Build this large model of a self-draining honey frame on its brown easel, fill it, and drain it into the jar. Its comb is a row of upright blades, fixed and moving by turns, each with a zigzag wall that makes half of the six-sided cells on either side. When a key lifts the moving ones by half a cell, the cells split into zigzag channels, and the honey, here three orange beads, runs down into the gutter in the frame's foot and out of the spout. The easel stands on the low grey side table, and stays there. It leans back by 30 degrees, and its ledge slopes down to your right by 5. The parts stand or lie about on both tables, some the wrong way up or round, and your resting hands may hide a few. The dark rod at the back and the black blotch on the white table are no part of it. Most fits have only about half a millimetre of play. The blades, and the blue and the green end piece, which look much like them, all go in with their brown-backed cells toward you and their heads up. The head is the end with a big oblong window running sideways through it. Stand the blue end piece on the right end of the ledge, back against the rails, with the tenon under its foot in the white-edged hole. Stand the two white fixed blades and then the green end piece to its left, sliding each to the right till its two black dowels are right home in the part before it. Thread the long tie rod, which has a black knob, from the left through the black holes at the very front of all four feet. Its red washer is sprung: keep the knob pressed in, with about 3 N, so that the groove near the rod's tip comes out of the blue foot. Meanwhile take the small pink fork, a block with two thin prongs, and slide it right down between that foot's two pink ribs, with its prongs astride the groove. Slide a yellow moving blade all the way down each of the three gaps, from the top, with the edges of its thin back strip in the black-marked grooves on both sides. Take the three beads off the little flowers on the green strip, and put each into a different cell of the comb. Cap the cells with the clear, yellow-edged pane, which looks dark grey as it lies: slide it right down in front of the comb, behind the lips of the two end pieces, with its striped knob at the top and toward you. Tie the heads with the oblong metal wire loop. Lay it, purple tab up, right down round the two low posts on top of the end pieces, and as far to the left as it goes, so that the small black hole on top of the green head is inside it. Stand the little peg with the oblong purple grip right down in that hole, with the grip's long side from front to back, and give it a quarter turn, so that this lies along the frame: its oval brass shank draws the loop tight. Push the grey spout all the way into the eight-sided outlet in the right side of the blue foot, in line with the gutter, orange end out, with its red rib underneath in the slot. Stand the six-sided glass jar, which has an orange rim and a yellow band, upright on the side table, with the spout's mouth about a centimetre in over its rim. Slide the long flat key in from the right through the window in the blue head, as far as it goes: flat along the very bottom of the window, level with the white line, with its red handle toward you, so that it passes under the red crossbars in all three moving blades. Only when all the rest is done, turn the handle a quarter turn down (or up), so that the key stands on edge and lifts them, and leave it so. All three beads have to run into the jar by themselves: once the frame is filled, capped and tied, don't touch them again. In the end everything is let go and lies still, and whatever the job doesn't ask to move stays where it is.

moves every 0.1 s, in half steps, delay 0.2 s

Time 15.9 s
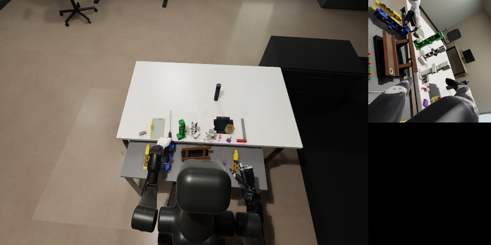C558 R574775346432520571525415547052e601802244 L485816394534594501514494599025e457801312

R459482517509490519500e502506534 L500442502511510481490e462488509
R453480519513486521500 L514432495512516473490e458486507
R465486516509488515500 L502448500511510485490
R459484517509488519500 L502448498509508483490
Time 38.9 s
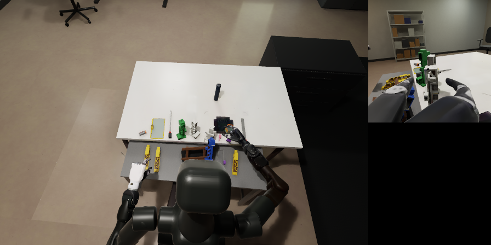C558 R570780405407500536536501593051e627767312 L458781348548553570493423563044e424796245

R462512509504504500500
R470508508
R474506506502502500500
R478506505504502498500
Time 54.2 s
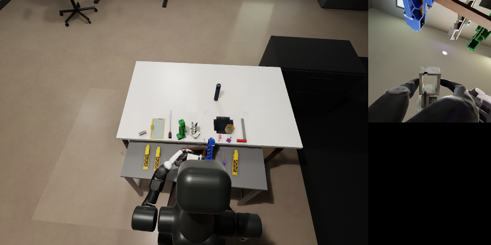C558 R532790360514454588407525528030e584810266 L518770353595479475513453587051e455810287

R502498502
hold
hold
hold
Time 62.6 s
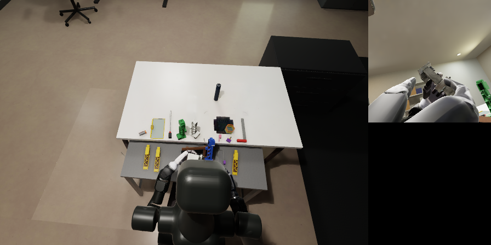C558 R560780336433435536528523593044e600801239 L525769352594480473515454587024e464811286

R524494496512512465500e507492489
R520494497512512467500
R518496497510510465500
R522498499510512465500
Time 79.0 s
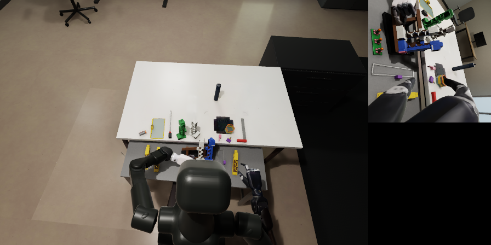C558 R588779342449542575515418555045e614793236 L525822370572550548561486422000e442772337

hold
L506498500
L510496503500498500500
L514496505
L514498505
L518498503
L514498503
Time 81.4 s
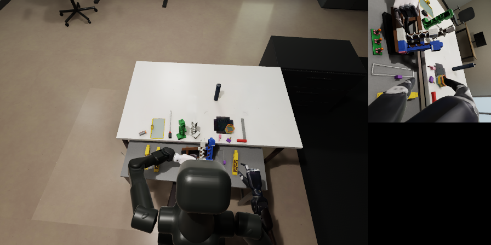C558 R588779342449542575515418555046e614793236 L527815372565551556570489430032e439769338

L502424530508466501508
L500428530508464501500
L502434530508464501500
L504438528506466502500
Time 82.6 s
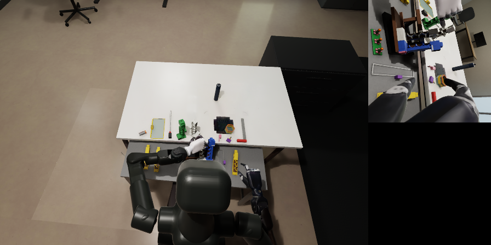C558 R588779342449542575515418555046e614793236 L529784393497541591600501503045e444761343

L516474533508464501500
L516476533508464501500
L518482531508464499500
L518486531508464499500
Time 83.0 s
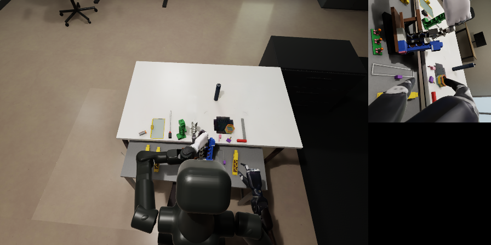C558 R588779342449542575515418555046e614793236 L530779400471536589595503530045e457762346

L516494531506464502500
L516496531506464502500
L516500533508464501500
L516506531508464501500
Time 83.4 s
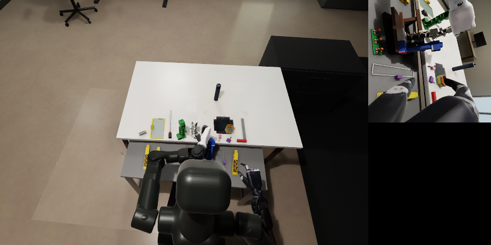C558 R588779342449542575515418555046e614793236 L531778407447531579583502555045e472763346

L513506517504478502500
L507508512500490500500
L497508516502492500500e519518487
L491510519502492500500e517520487
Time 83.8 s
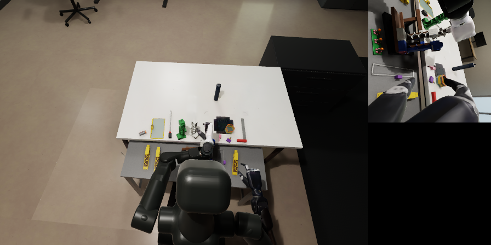C558 R588779342449542575515418555046e614793236 L534780411434528570573502568045e485763344

L497522510498494498500
L497520508498494500500
L497514510500494500500
L497510512502494500500
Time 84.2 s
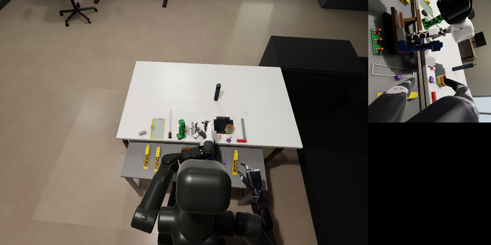C558 R588779342449542575515418555046e614793236 L532781414430526566569501573045e488765342

L497508510
L498504506
hold
hold
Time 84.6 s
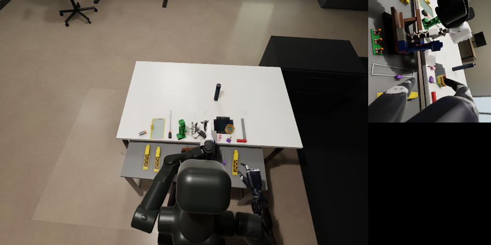C558 R588779342449542575515418555046e614793236 L531783416428526564567501575045e490765342

hold
hold
hold
hold
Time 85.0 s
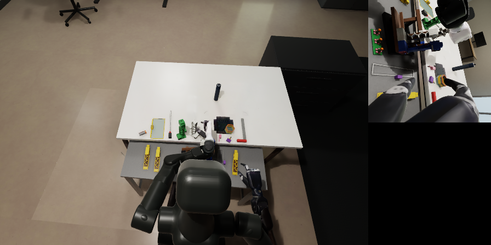C558 R588779342449542575515418555046e614793236 L531783416428526565567501574045e490765342

hold
L490504507500498500500
L483506511
L481506513
L481506511
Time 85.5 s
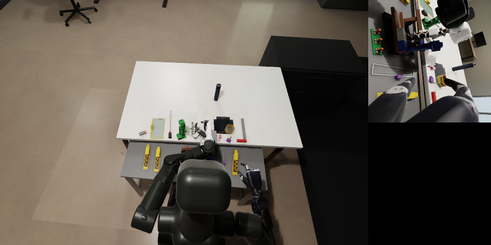C558 R588779342449542575515418555046e614793236 L531783417428526565567500574045e490765342

L484504507
L486506507
L487506509
L487508509
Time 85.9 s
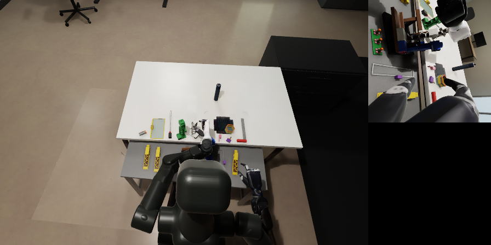C558 R588779342449542575515418555046e614793236 L528784419428526564567500575046e488766342

L490506505e502510494
L494504500e504510494
L498506498496498500460
L502504498498498500460
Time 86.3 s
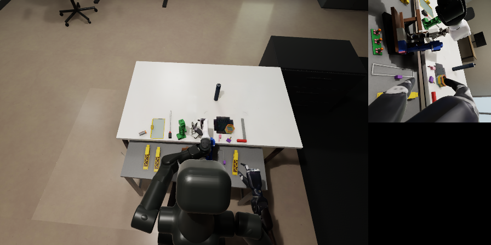C558 R588779342449542575515418555046e614793236 L525784420427526564566500575046e487766342

L504502498500500500479
L502502498500500500483
L500502498498500500483
L500502500498500500483
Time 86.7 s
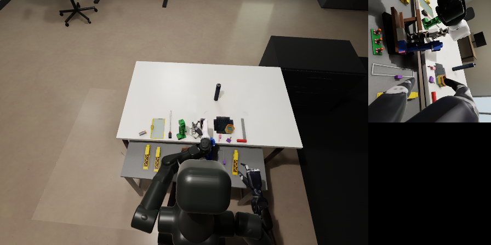C558 R588779342449542575515418555046e614793236 L526784420427526564566500575023e488766342

hold
L500482500
L502464500
L500444502
L496424504502502498490
L496400504500506496490
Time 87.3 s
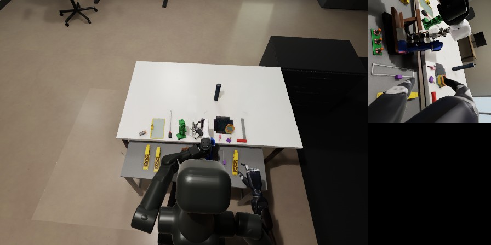C558 R588779342449542575515418555046e614793236 L526781419427527563566502575023e487764343

L494384504496508494490
L494366504495510492490
L494360502493514492490
L493360492491520491490
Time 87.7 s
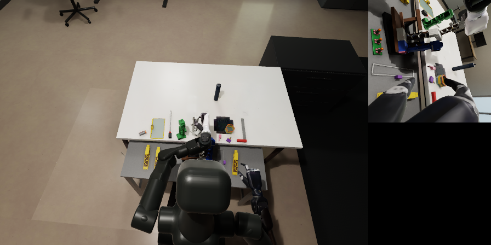C558 R588779342449542575515418555046e614793236 L526763419432533566570504571023e482754348

L491360487489522489490
L490386477487526487490e443404520
L490410469487528489490e435412514
L481454461489528493490
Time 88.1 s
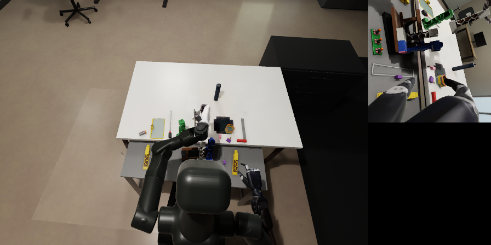C558 R588779342449542575515418555046e614793236 L527742415448547571582507556023e475741352

L483494453487530493490
L487532453485526493490
L489554457488522495490e433508494
L491562459488520497490e433502492
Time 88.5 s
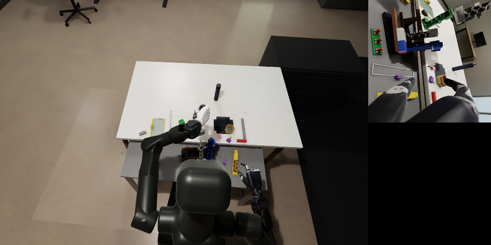C558 R588779342449542575515418555046e614793236 L526738405465556575592507538023e463735353

L484562465492516501490
L486560467492514499490
L491568462490514499490e455520489
L492550474492510499490e463496492
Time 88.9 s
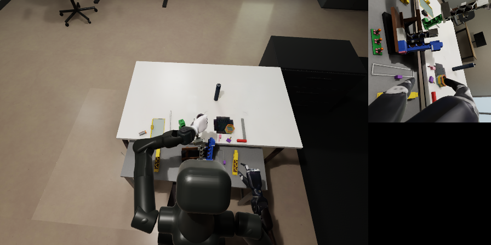C558 R588779342449542575515418555046e614793236 L525750398476561576597507525023e453738352

L489550479494508500490
L490552477496508500490
L492568470494510498490e469518490
L493550480494506498490e474498494
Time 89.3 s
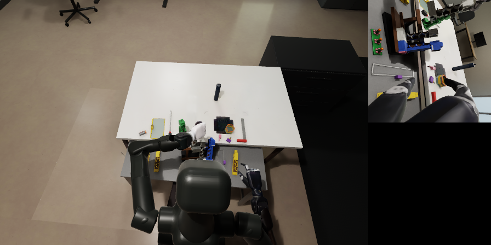C558 R588779342449542575515418555046e614793236 L524761392482565574598508517023e447740350

L487546487496504502490
L495552482498506500490
L497564478496508498490
L495554482494506500490e483516491
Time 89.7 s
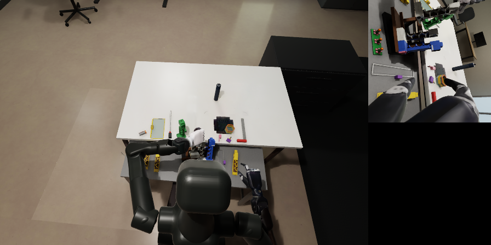C558 R588779342449542575515418555046e614793236 L523771388485566573599508513023e443744348

L495544492e490506495
L498534500
L500532500500502498490
L500530500
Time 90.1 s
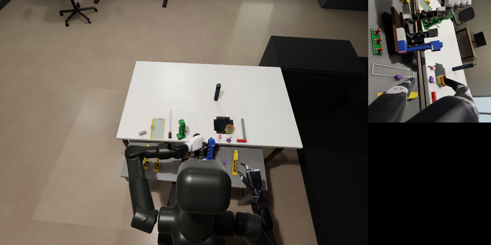C558 R588779342449542575515418555046e614793236 L523781386487568572599509509023e441748347

L498526500
L500518500
L502514500e500496502
L502514500498502498490e500494502
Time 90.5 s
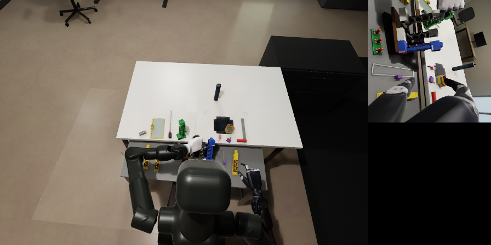C558 R588779342449542575515418555046e614793236 L522786385488569572599509509023e441751346

L500514502
L502510504
L500508502
hold
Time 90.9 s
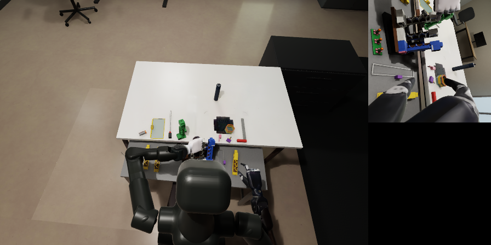C558 R588779342449542575515418555046e614793236 L523789385489569571599508508023e441751346

hold
L502496502
L502496502
hold
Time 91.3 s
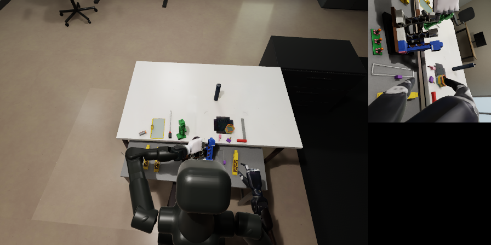C558 R588779342449542575515418555046e614793236 L523790385489569571599508508023e441752346

L500502504
L500508506
L500512504
L500514502500498498490
L498516502
L498518502
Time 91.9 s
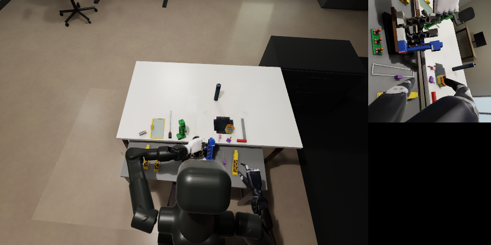C558 R588779342449542575515418555046e614793236 L523791387489569572599507508023e441752346

L498512502
L500504500
hold
hold
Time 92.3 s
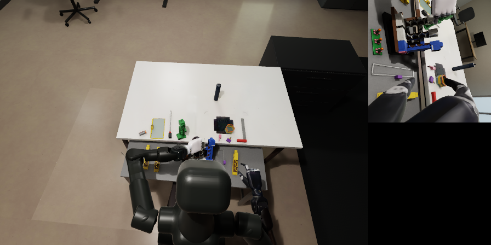C558 R588779342449542575515418555046e614793236 L523793387489569571599507509023e441754345

L500502500500500500515
L500500500500500500515
L500500500500500500510
hold
hold
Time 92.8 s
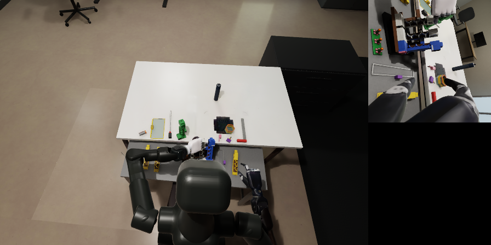C558 R588779342449542575515418555046e614793236 L523793387489569571599506509026e441754345

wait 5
L499486488
L501472478
L500472474496496494500
L497476478493490486500
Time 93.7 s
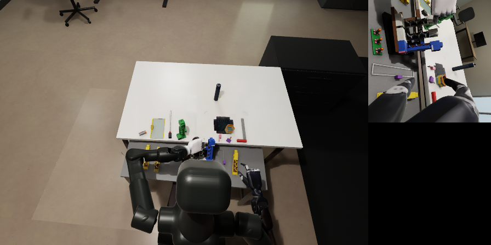C558 R588779342449542575515418555046e614793236 L523792385489569571599507508026e441754345

L491490483489484481500
L489502485482482475500
L485512485480480473471
L483514487480478471471
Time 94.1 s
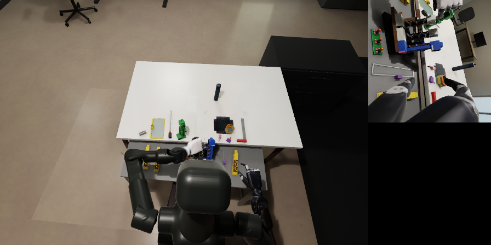C558 R588779342449542575515418555046e614793236 L523787382493575566598494517026e439756344

L485518485480478471500
L485522483480478471500e489578457
L489524481478480471500e496588448
L493528478478480469500
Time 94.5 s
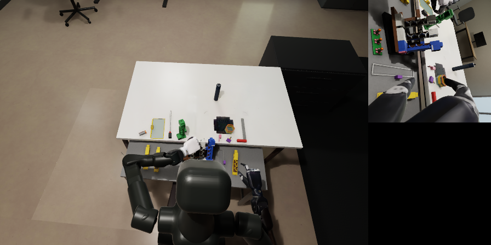C558 R588779342449542575515418555046e614793236 L520788381500582557591477533000e436765338

L493530478478480471500
L491526483478478471500
L491526483480480469500e516584435
L493528480480480469500e523592424
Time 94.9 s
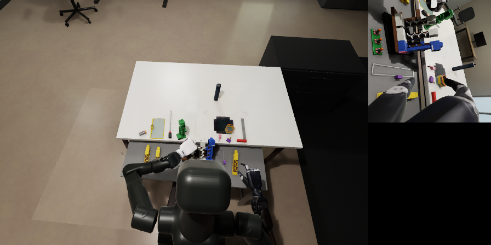C558 R588779342449542575515418555046e614793236 L518792378509588547579465550000e436779329

L491536479478478469500
L491536479478478469500
L491532483480480469500e529566424
L491534481480480469500e538568417
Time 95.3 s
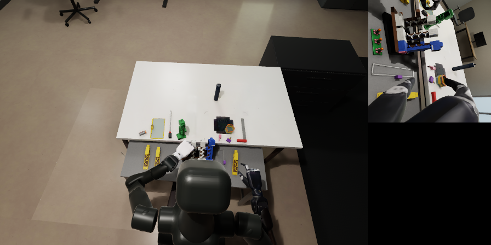C558 R588779342449542575515418555046e614793236 L517795376521590539565458563000e439791319

L493538480478478469500
L489542483478478469500
L489540485480478469500e547548419
L489542483478478471500e560548414
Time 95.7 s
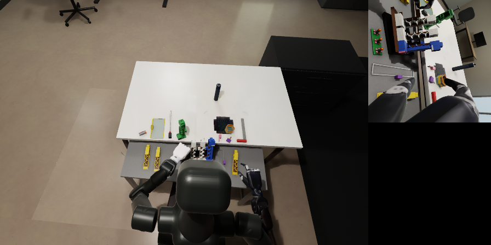C558 R588779342449542575515418555046e614793236 L514801374536588532543454578000e446802304

L495544480478478469500
L493544482480478467500
L491544483480480469500
L491542485480482475500e566520431
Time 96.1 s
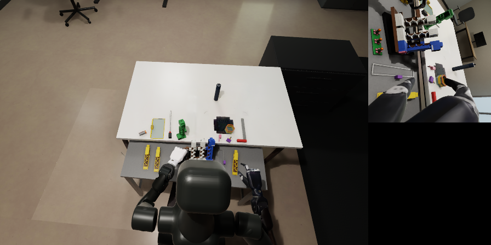C558 R588779342449542575515418555046e614793236 L512808372549582528521457588000e455809290

L495532486485486481500e570516441
L505526490489490485500
L510524493493494488500
L508518497495494490500e545502479
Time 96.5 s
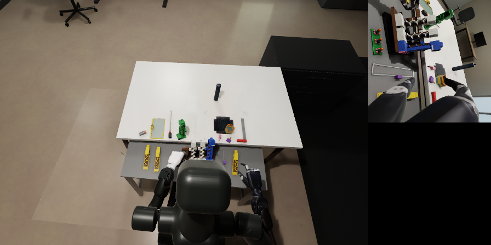C558 R588779342449542575515418555046e614793236 L511814370558578526506464593000e464812281

L510516497493496492500e549502481
L510516497493496492500
L510516497493496492500
L506514498496496494500
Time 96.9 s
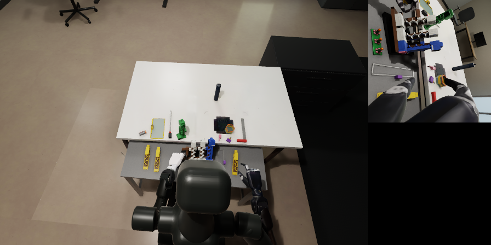C558 R588779342449542575515418555046e614793236 L512817370561575526501467594000e470812277

L504506498
hold
hold
hold
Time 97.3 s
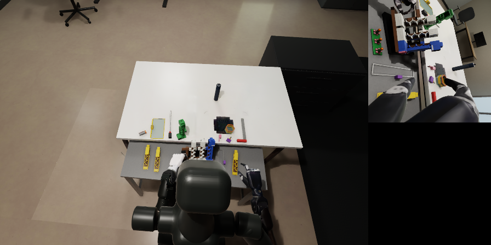C558 R588779342449542575515418555046e614793236 L513819370561575525499468595000e472812276

L506500500
L512500501
L514500501
L516500503
L516500503
L514500501
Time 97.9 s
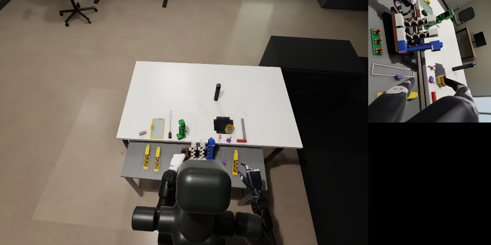C558 R588779342449542575515418555046e614793236 L515819370562575525499469595000e474812276

L514498501e520498499
L516500501e522498499
L518500501
L510500499
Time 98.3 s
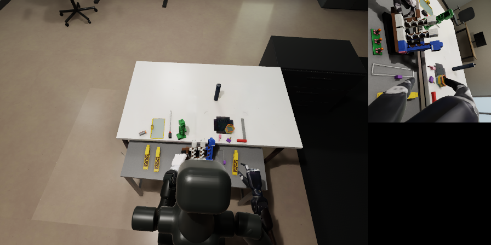C558 R588779342449542575515418555046e614793236 L517819370562574525498469595000e476812276

L504500500
hold
hold
L504498500
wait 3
R477500520505498492514 L492494497
R453500539513494483514 L482490493
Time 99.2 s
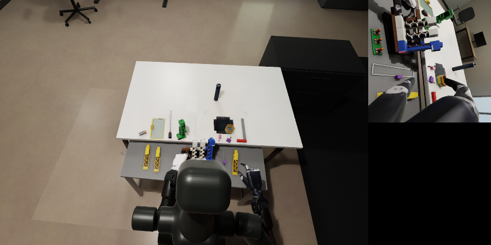C558 R588779342449542575515418555047e614794237 L518820370562575525498469595000e477812276

R439496550517492483508 L473490490
R464492534511496491500 L478494494
R462492533511494489500 L469490490504494502500
R451498541513492479500 L459480487506492502500
